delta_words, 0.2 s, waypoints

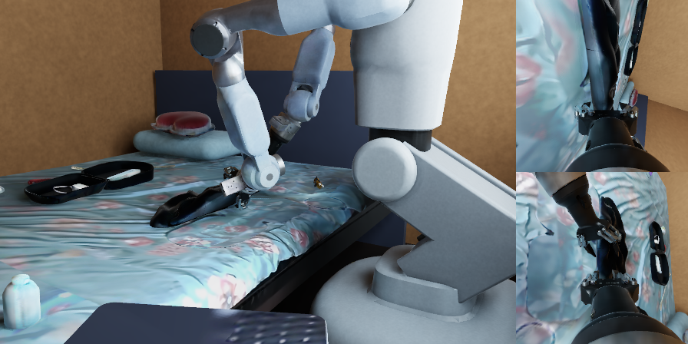R -39 349 1455, -57 81 11, -70 -56 44, 40. L -86 375 1421, -31 40 86, -38 -88 28, 88. Camera 433, 0 21 98, 100 0 0

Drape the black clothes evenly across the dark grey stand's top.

R right 0 tipaway 0 close 40 L left 1 down 2 away 5 tipaway 0 close 41
